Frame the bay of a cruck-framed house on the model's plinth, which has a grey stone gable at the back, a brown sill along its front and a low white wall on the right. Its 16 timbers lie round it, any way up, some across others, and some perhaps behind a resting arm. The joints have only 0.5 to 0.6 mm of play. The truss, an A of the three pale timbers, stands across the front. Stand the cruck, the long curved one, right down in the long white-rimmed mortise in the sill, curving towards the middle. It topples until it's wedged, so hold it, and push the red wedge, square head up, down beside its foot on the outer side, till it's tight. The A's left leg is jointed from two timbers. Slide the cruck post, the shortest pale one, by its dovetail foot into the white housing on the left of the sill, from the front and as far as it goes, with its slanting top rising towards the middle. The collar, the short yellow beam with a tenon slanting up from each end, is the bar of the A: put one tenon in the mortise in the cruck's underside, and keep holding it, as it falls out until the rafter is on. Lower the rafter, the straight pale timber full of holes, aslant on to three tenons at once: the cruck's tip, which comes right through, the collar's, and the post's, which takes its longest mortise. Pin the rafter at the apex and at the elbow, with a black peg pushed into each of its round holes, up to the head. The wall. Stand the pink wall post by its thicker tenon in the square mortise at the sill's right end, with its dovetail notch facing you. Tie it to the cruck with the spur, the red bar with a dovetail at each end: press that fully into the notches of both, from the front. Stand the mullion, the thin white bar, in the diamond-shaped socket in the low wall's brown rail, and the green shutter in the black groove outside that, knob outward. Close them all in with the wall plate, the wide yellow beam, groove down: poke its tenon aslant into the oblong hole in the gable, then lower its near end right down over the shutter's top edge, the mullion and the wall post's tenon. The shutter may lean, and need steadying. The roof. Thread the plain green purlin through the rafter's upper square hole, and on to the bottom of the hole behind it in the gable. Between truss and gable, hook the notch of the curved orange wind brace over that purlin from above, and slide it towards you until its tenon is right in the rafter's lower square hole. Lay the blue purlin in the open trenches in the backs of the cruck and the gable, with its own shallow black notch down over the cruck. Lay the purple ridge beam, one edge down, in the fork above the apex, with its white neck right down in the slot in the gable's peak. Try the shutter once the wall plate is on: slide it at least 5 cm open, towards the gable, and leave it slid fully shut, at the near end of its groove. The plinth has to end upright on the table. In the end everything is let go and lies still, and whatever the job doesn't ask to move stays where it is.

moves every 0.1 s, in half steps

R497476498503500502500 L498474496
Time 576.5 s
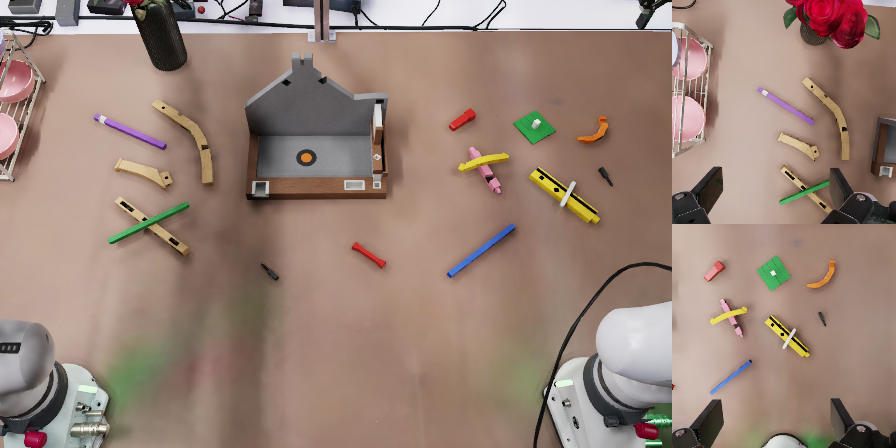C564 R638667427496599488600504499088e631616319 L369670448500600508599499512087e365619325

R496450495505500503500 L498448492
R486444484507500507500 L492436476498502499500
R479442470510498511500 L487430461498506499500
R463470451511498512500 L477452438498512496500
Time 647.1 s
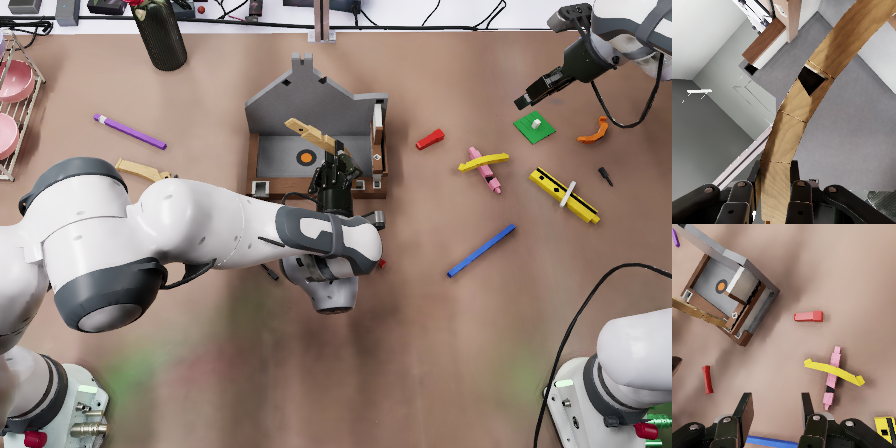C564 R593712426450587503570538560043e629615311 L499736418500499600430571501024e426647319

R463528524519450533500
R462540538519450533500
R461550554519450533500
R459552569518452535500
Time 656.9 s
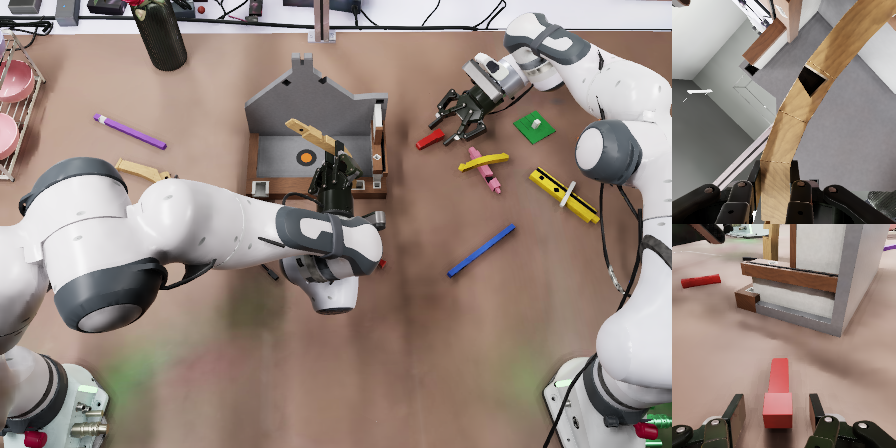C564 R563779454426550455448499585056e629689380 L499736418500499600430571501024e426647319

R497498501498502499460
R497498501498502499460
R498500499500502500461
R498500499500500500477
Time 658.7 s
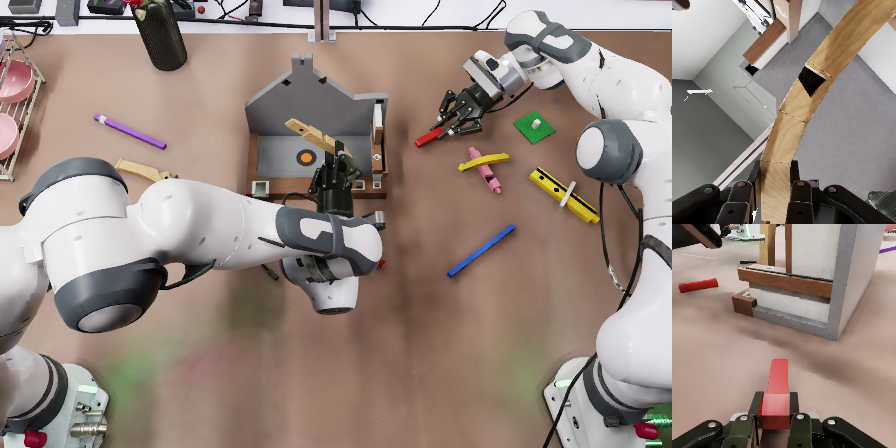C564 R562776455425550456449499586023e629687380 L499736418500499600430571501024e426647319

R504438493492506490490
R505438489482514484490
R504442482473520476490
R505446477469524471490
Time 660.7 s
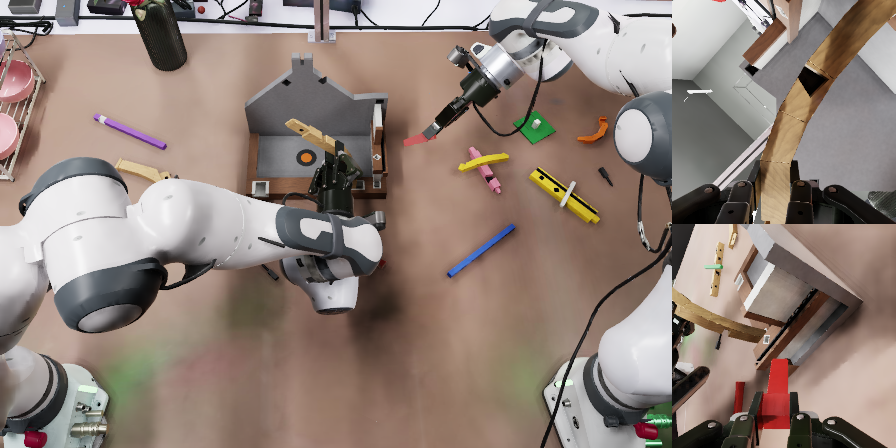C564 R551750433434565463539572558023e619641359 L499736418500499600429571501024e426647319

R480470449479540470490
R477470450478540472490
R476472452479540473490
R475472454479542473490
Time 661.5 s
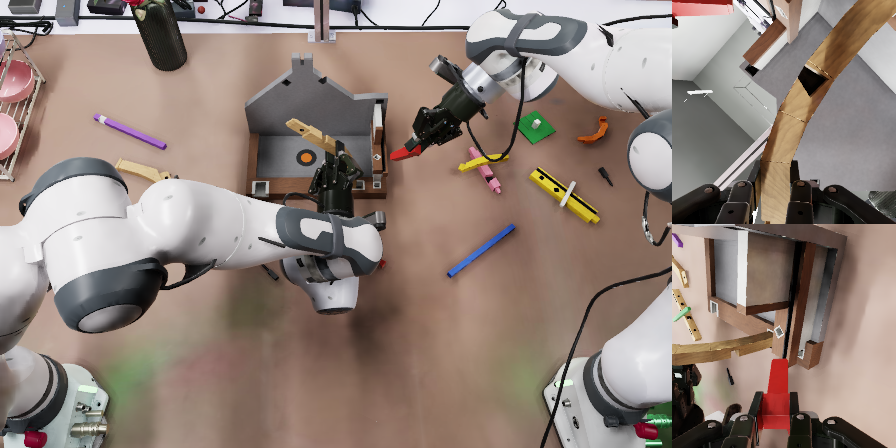C564 R541746421438573470573567513023e614630346 L500736418500499600429571501024e426647319

R473476469481544478490
R473478471481544478490
R473478476482544479490
R472480480482546479490
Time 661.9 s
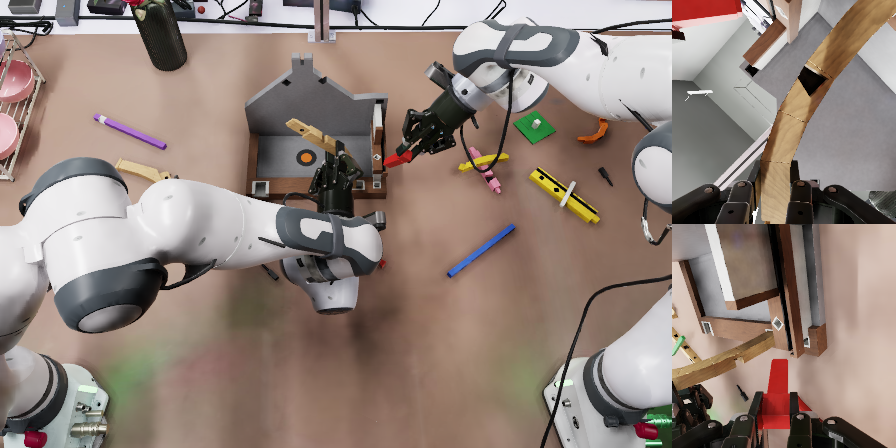C564 R536745416440576474580558487023e612627341 L500736418500499600429570501024e426647319

R471480482484546480490
R472480485483546482490
R472482487485546483490
R473484490485546483490
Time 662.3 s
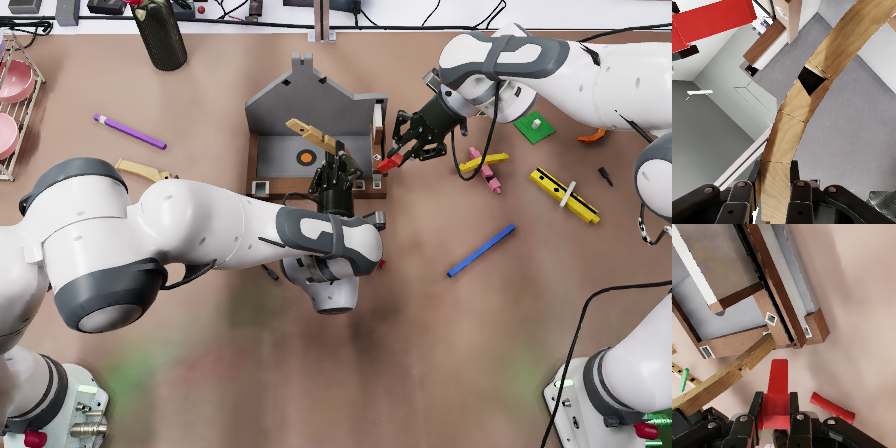C564 R531745414442579479579547461023e611626337 L500736418500499600429570501024e426647319

R473486495484546485490
R472486496484548485490
R474488500485548486490
R475490503485548486490
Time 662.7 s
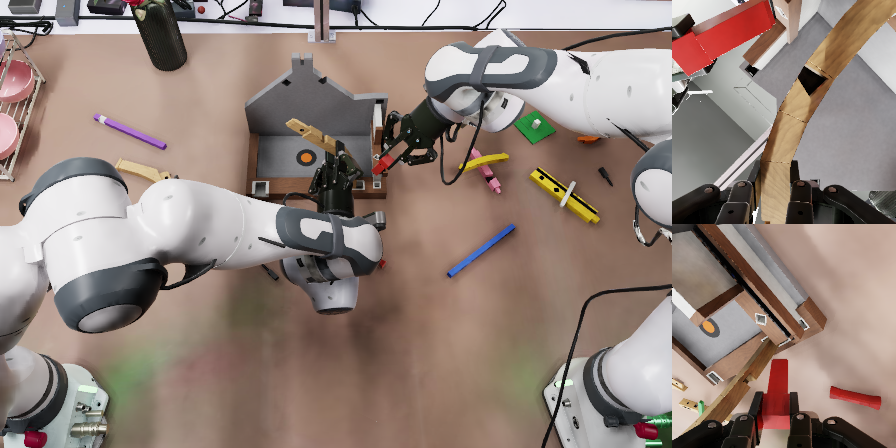C564 R527746413444582484569535437023e609625336 L500736418500499600429570501024e426647319

R476492504486548489490
R479492508486548489490
R480496509486548489490
R481500512485548490490
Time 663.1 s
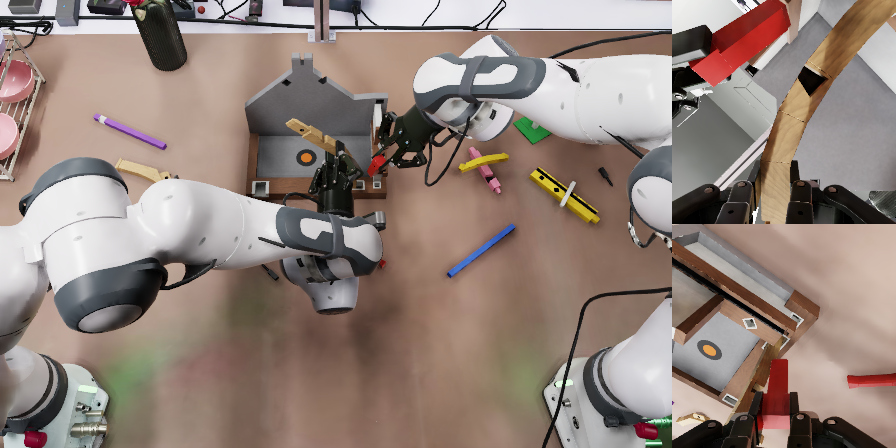C564 R523747413446583489552523418023e607625335 L500736418500499600429570501024e426647319

R480506513486548491490
R480512516486548491490
R479518518486548491490
R478524519485548493490
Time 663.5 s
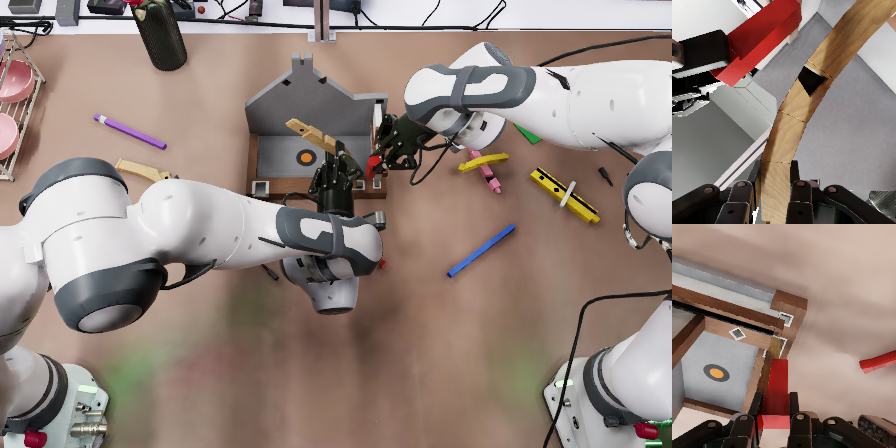C564 R521749413448585494530511405023e605626334 L500736418500499600429570501024e426647319

R478530519487546494490
R480532521487544494490
R484522518493530496490
R484518518497522498490
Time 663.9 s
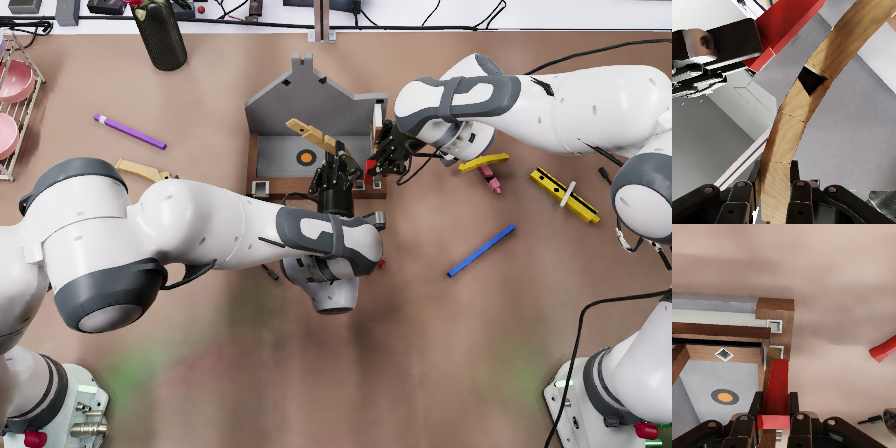C564 R520753413449586497509502400023e602627335 L500736418500499600429570501024e426647319

R484514518500516500490
R484512518501514498490
R484514518503508499490
R480514516
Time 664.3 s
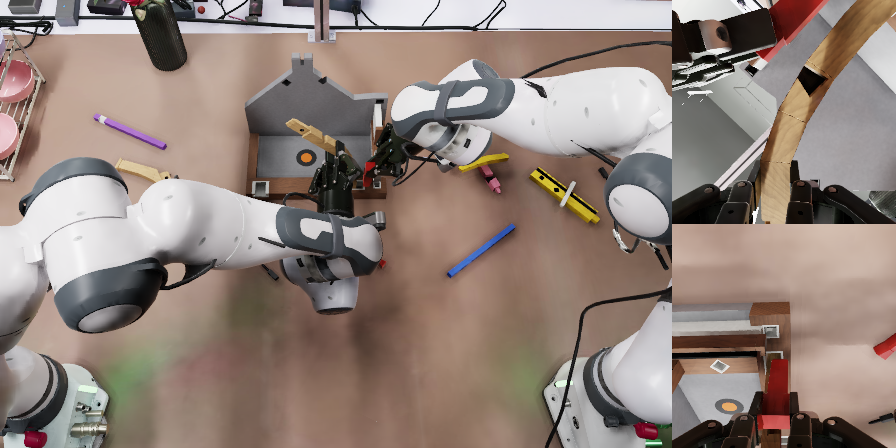C564 R519756413450586499502500400023e601628336 L500736418500499600429570501024e426647319

R480514516
R479510518506500499490
R479504518507498500490
R478498519507498500490
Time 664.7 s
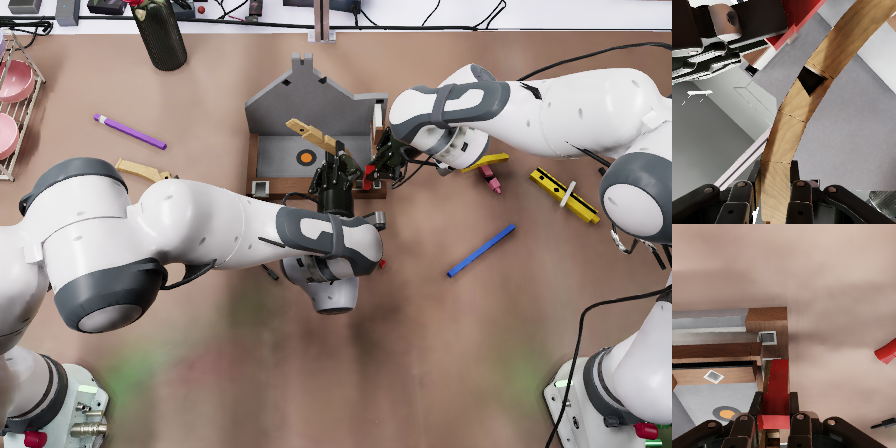C564 R520758413450587499501499400023e600629337 L500736418500499600429570501024e426647319

R480494521507498500490
R480494521506498501490
R480494521506498501490
R482496517506498501490
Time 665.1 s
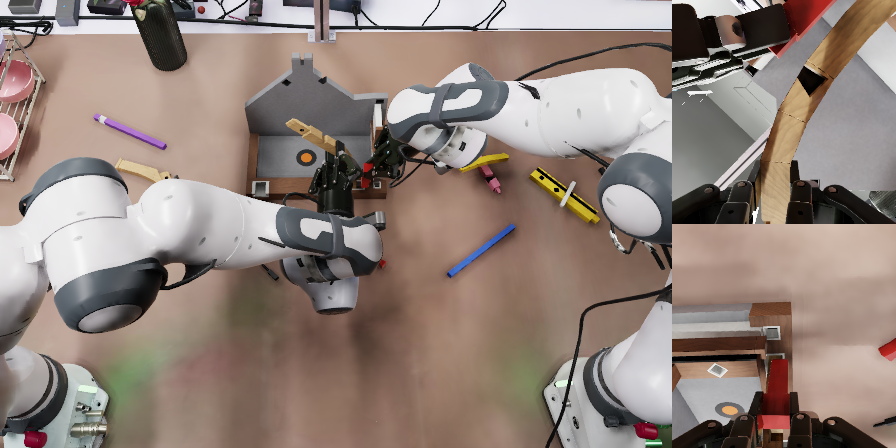C564 R518758414450586500501500400023e600630337 L500736418500499600429570501024e426647319

R489500514
R495502508
R500502504
hold
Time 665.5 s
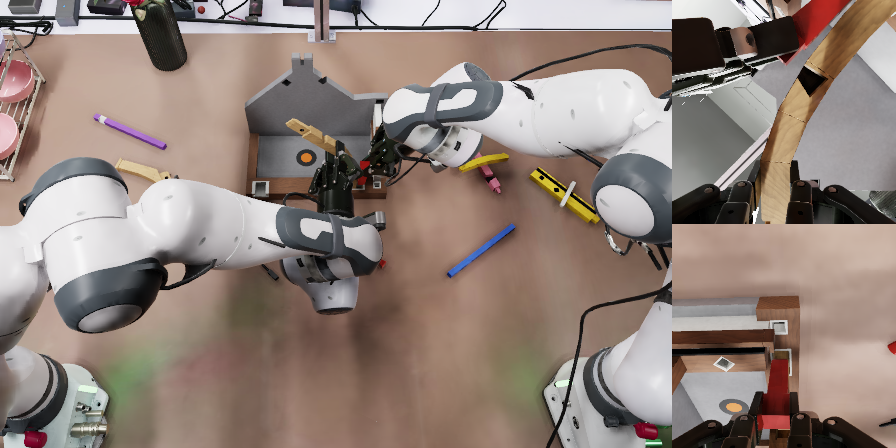C564 R517758416450586501501502400023e598630338 L500736418500499600429570501024e426647319

hold
R504498498
R502498497
R502498497
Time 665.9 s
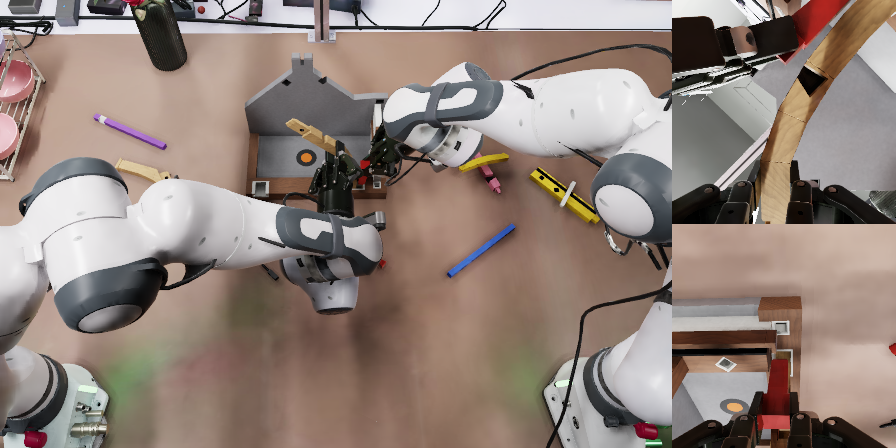C564 R517758416450586501502502400023e598630338 L500736418500499600429570501024e426647319

R502498497
R502498497
R502498497
R502498497
R500502496
R500506496
R499508494498498499490
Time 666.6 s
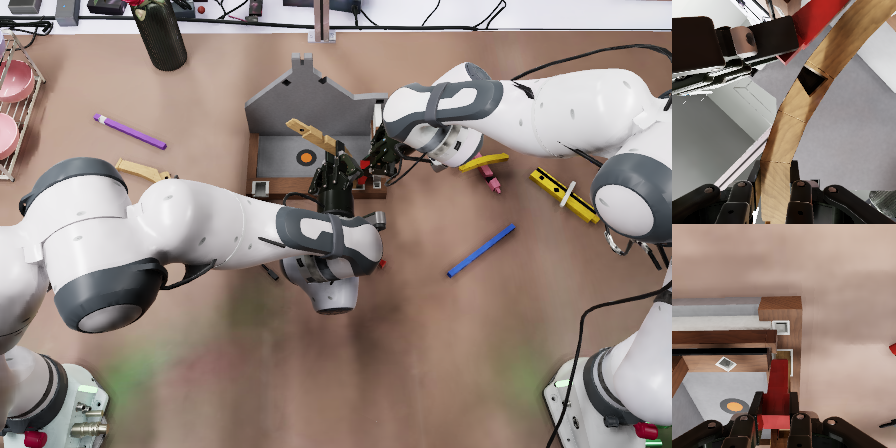C564 R517758416449586501502502400023e598631338 L500736418500499600429570501024e426647319

R498512496
R496516495
R494520494
R493516496
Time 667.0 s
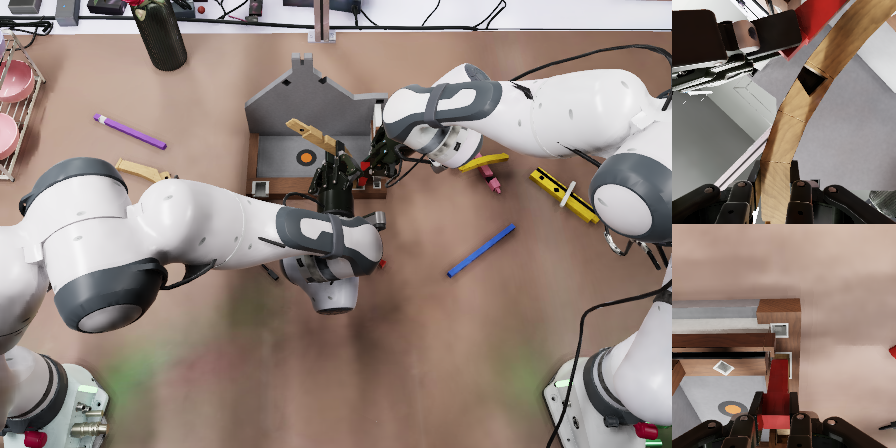C564 R517759416450586501502502400023e598631338 L500736418500499600429570501024e426647319

R495512497
R494508499
R493506500
R493506500
R493506500
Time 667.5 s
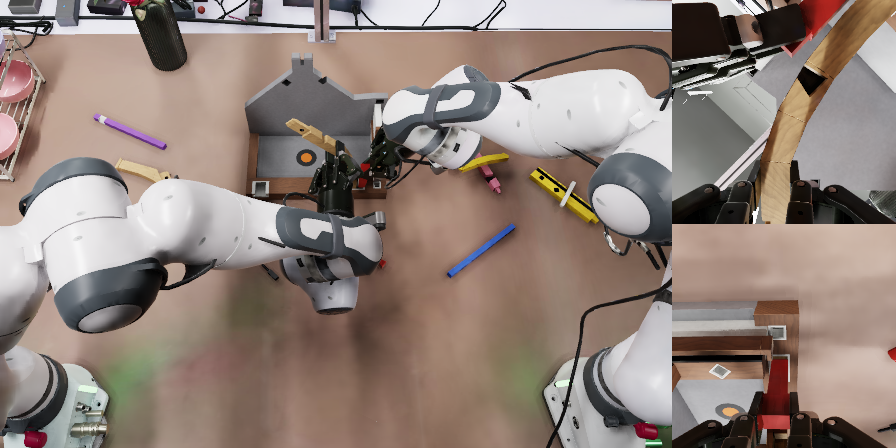C564 R517760415450587500503502400023e598631338 L500736418500499600429570501024e426647319

R494504501
R495504504
R497502505
R497500505
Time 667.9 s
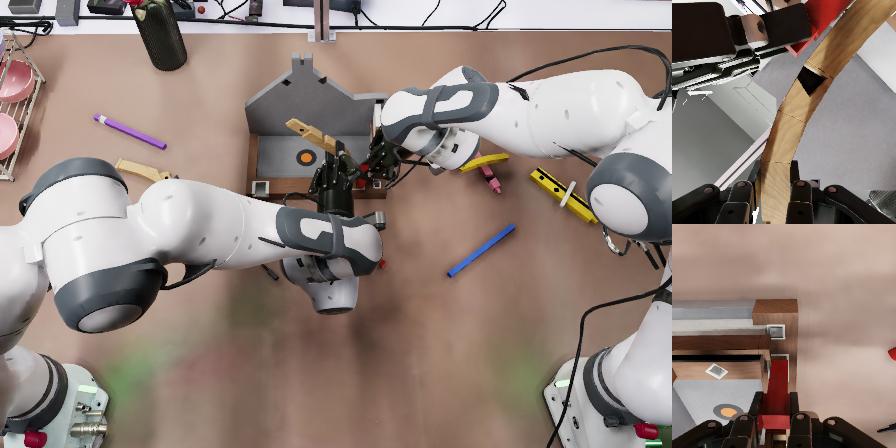C564 R516761415450587500503501400023e597632339 L500736418500499600429570501024e426647319

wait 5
R503500499499500497490
hold
R503502499
R503504499
R503508499
R501510498
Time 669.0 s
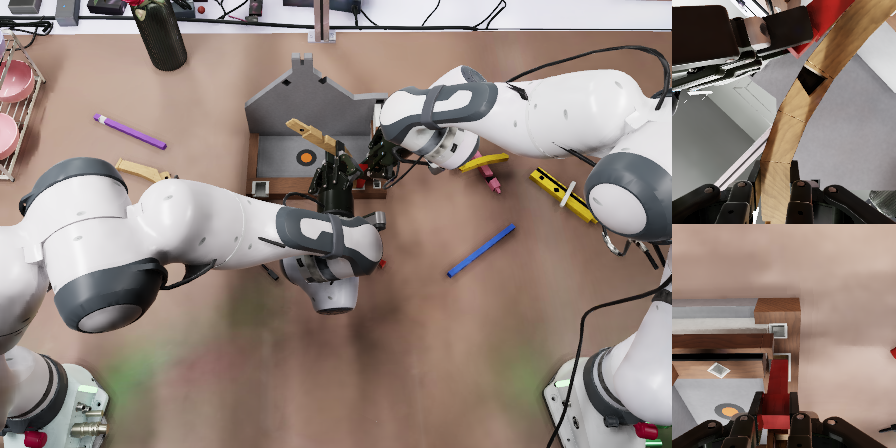C564 R516761415450587500503502400023e597632339 L500736418500499600429570501024e426647319

R501512498
R500512500
R500510500
R499506502
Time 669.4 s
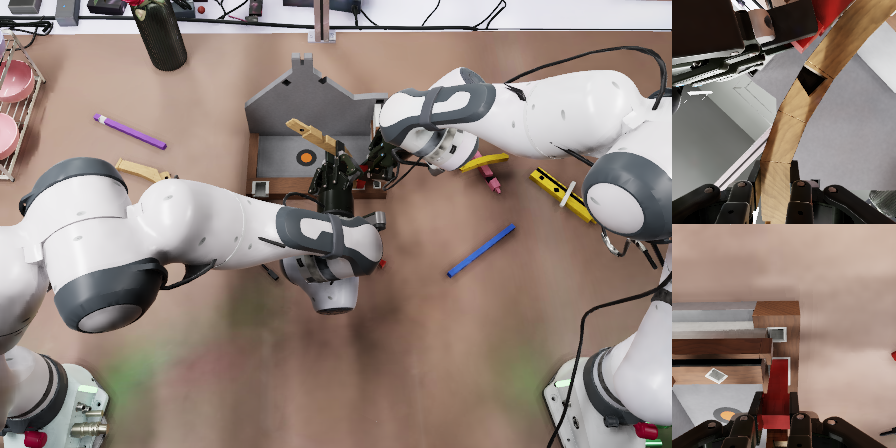C564 R516762415450587500503502400023e597632339 L500736418500499600429570501024e426647319

R500504500
hold
hold
L497502501500498500514
L497502501500498500505
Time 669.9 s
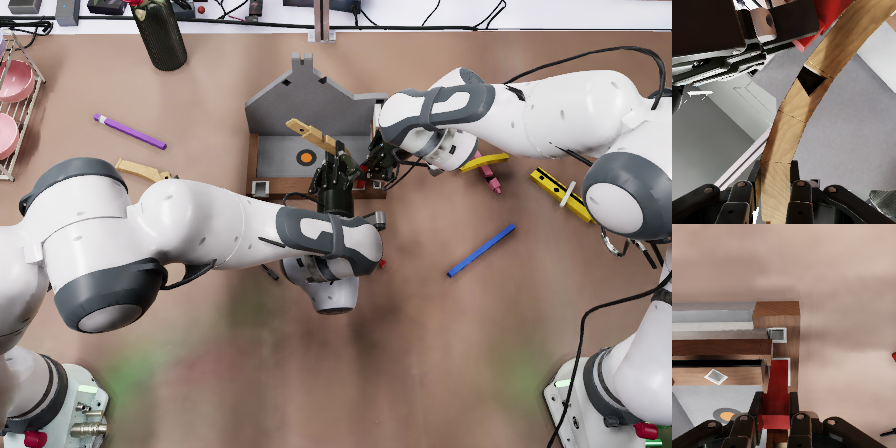C564 R516762415450587500503501400023e597632339 L499737417500499600428570501027e426647319

L497502501500498500505
L499496502
L501478506505500496500
L504468505506500494500
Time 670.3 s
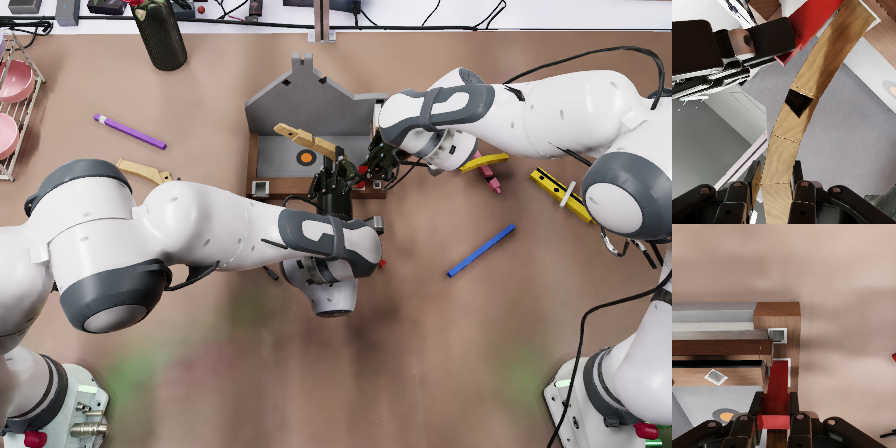C564 R516762415451587500503502400023e597633339 L499740417500501600427569499029e427648319

L501466506506500494500
L498472503505500496500
L494480501
L494486499
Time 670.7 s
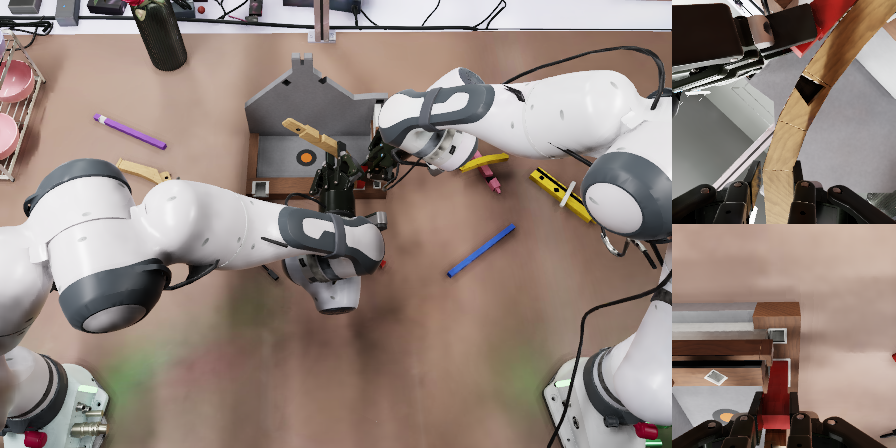C564 R516762415451587500503502400023e597633339 L500737418500499600429570500029e427648319

L494492499
L495496497
L493498496
L493500496
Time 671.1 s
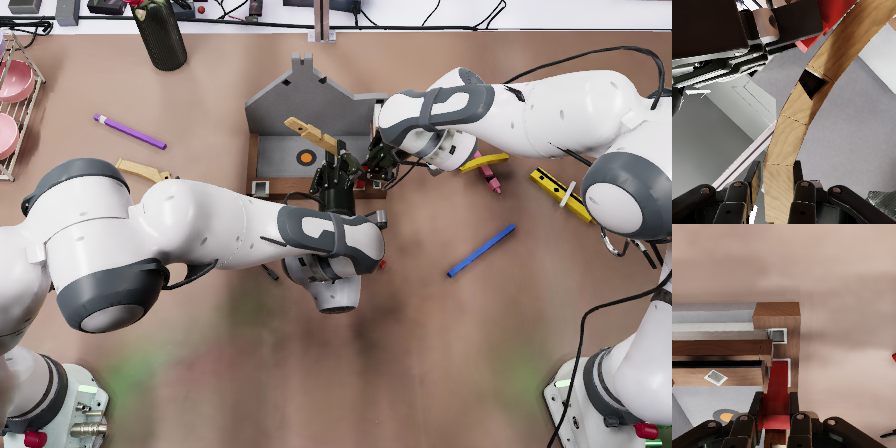C564 R516762415451587500503501400023e597633339 L500736418499499600429570500029e427648319

L495500497
hold
hold
L504498500
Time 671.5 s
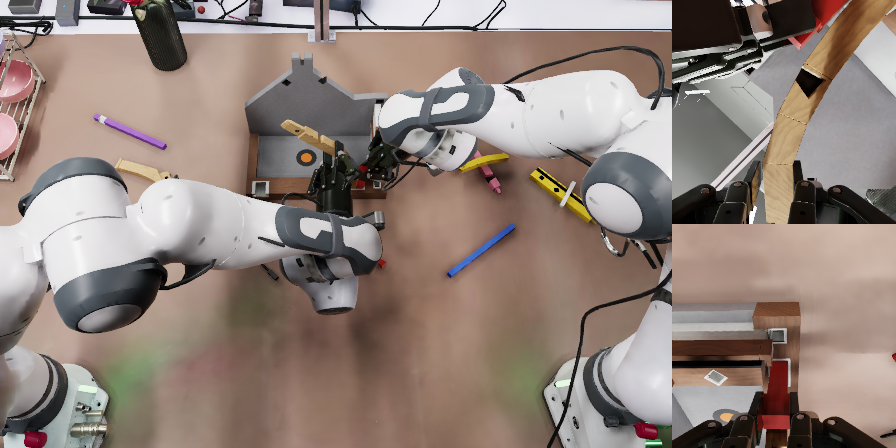C564 R516762415451587500503501400023e597633339 L499736417499500600429570500029e426647319

L504498500
L504500500
L504500500
hold
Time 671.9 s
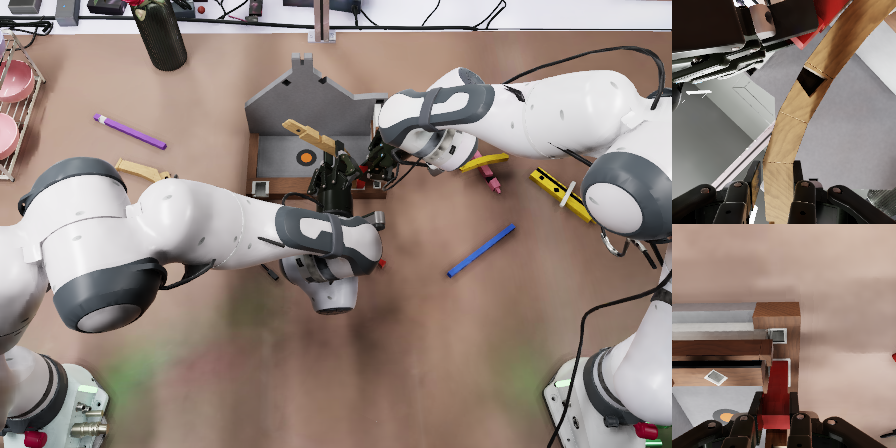C564 R516762415451587500503501400023e597633340 L499736417500499600429570501029e426647319

R500504500
R500506500
R498508499502500501490
R498512499
R498516499
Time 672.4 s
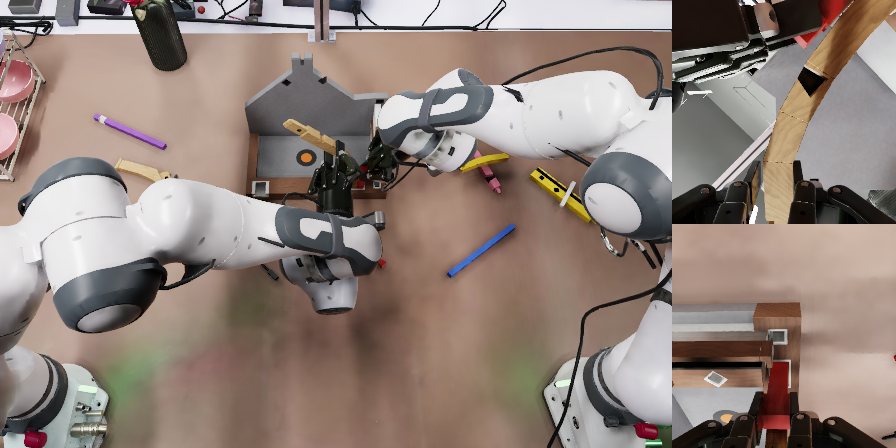C564 R516763415451587500503502400023e596633340 L499736417500499600429570501029e426647319

R498518499
R498520499
R498520499
R498520499
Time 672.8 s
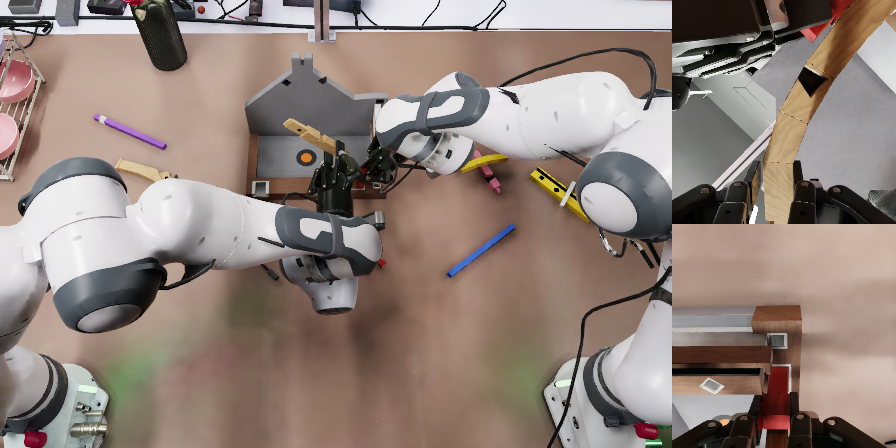C564 R516765415452588501503502400023e596634340 L499736417500499600429570501029e426647319

R500518500
R500514500
R500514500
R500514500
R500514500
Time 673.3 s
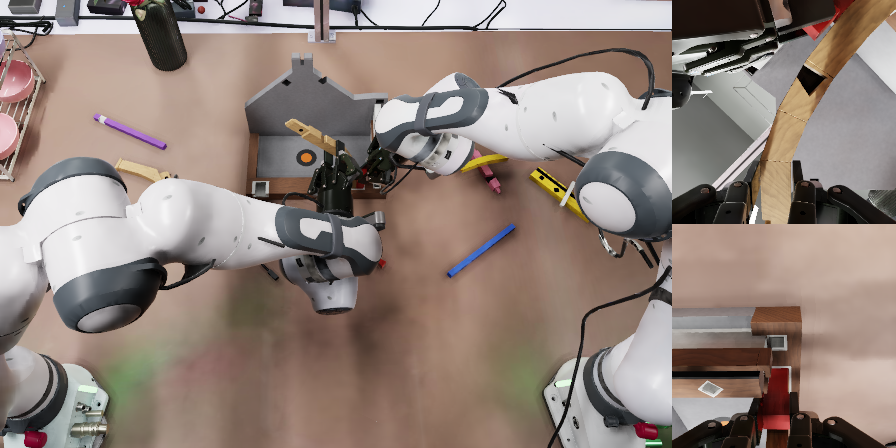C564 R516765415452588501502502400023e595634341 L499736417500499600429570501029e426647319

R500512500
R500512500
R498512499
R500512500
R500512500
R500512500
R500512500
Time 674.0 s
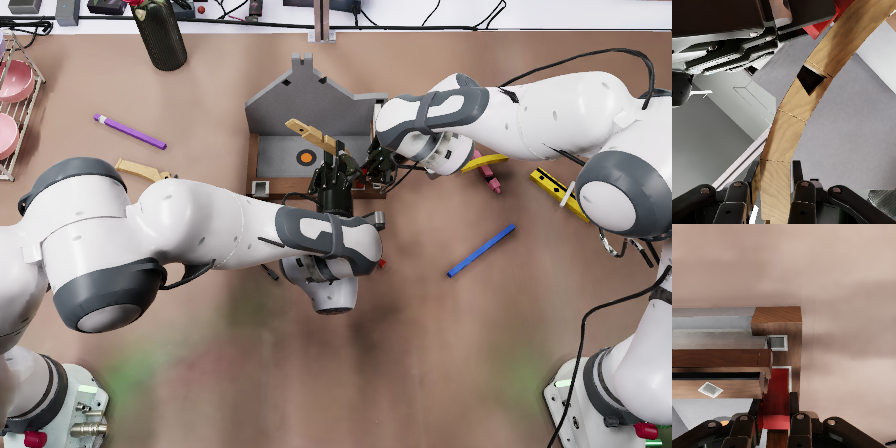C564 R516766415451587501502502400023e596634341 L499736417500499600429570501029e426647319

R500512500
R501512498
R501512498
R501506498
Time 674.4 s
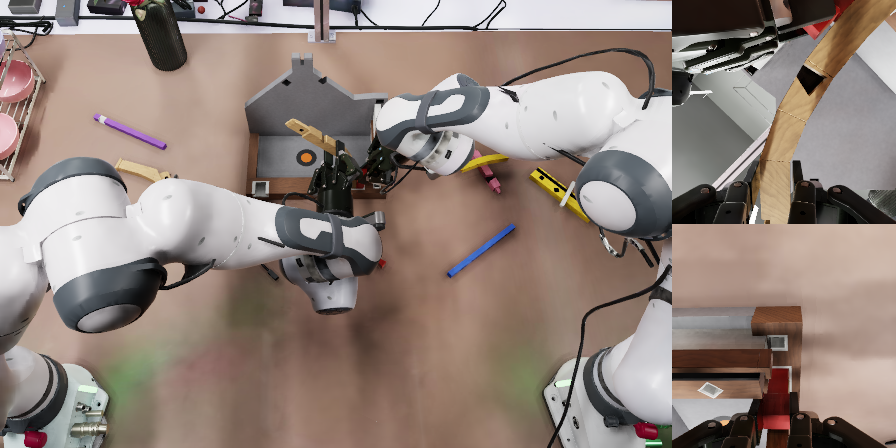C564 R516766415451587501502502400023e596634341 L499736417500499600429570501029e426647319

R501500498
R501500498501500503514
R501500498499500502512
R501500498500498500512
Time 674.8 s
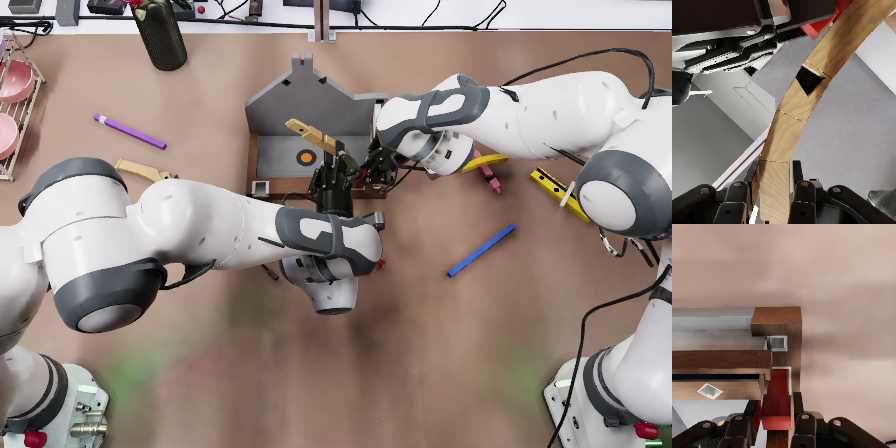C564 R516766415451587500502502400033e596634341 L499736417500499600429570501029e426647319

R500498500502498501505
R497492501
R496486502
R498486503
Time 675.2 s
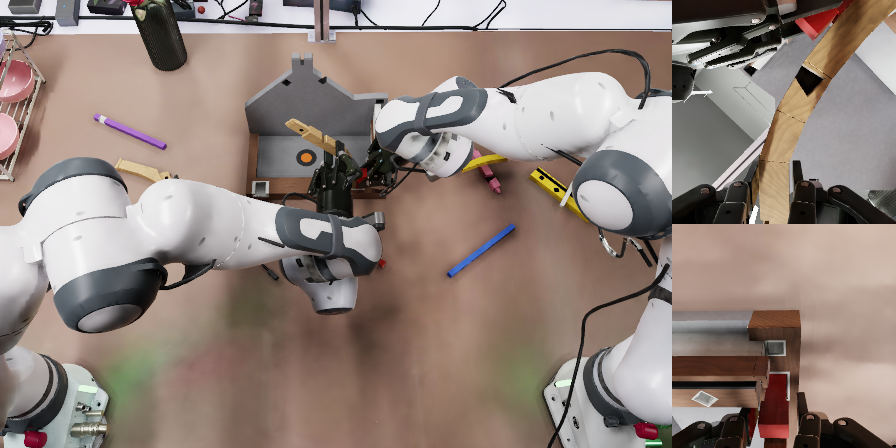C564 R516767415451587500503502400035e595635342 L499736417500499600429570501029e426647319

R499486502
R500488500
R501490498
R502492497
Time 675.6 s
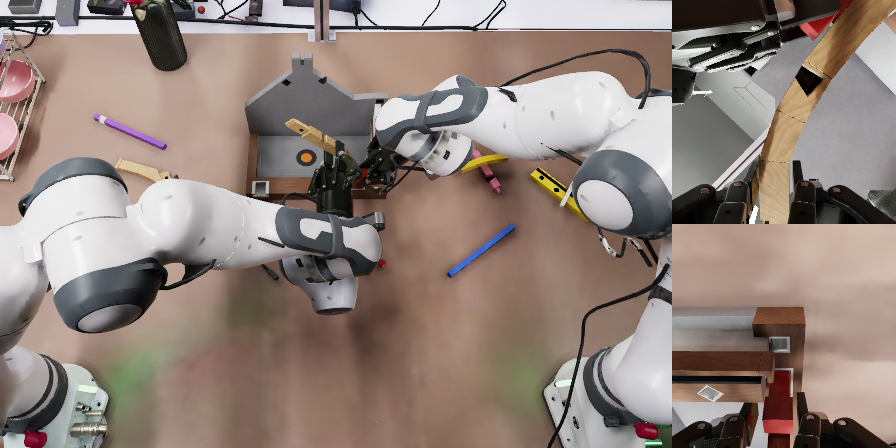C564 R515767416450587501503503400035e595635342 L499736417500499600429570501029e426647319

R502484497 L502500501500498500507
R500474496 L502500501500498500507
R500462493 L497496493500498500507
R501452491 L494492487
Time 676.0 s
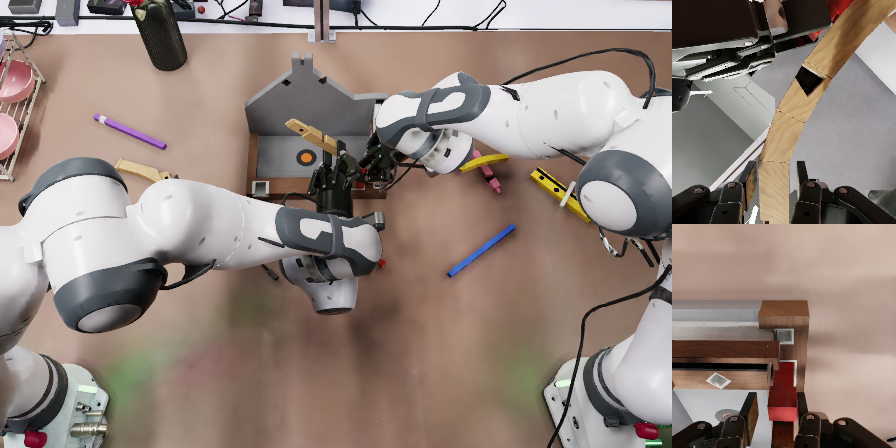C564 R514763417449586502503504400035e596634341 L499736417500499600429570501036e426647319

R500448488 L489488476
R504448486495500497500 L486484470
R508452484493502496500 L480480464
R513468482493502493500 L478480467
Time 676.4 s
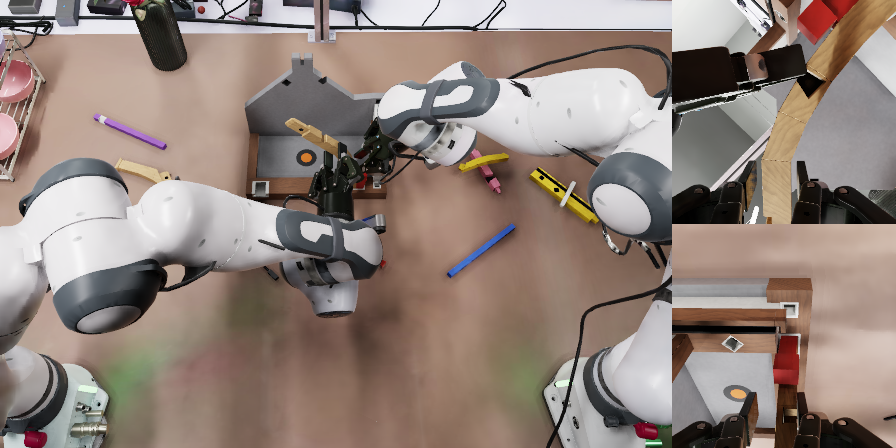C564 R512756418447585503503505400035e598631338 L500736416501499600429570501036e426647319

R517486480494500491500 L475476465
R518500478494500491500 L472474466
R518506478495500490500 L471474467
R517506480495500490500 L469474466
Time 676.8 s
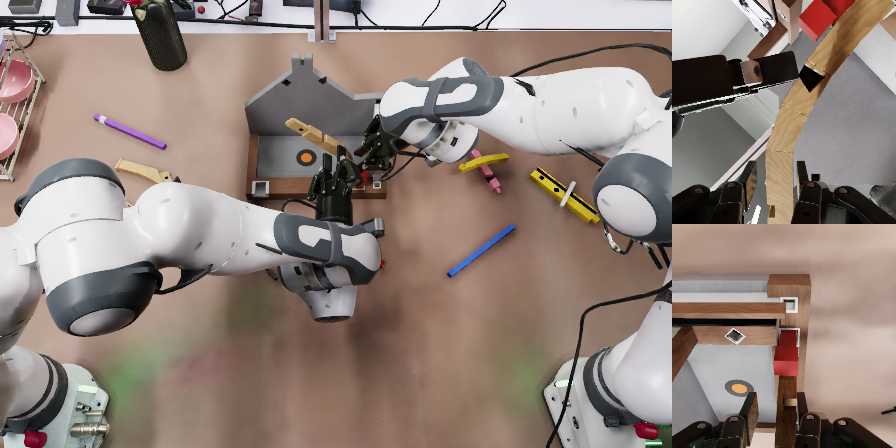C564 R513754417447585502503505400035e598630337 L499735413501498600429570502036e425645318

R516506482494500491500 L467474465
R513502482495502492500 L467476465
R510498488 L468478468
R507498493 L470480472
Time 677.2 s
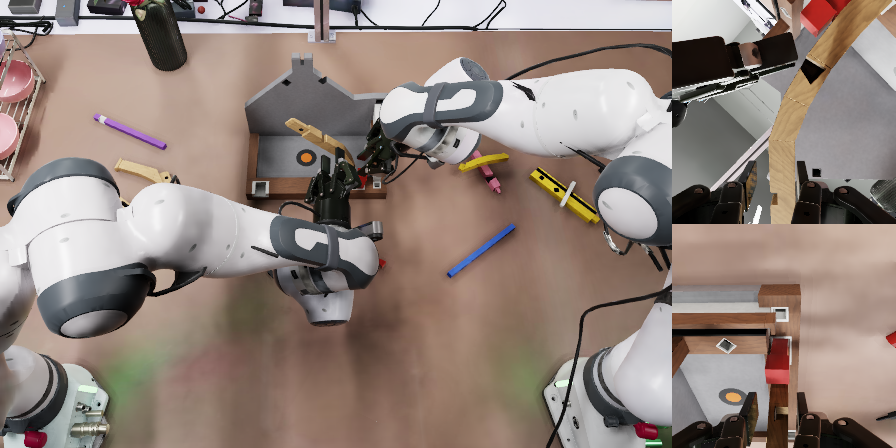C564 R514755415450587501503502400035e598630336 L498734411502498600429570503036e424644317

R502498497 L472482477
L472484480
L474486481498494499500
L477488483
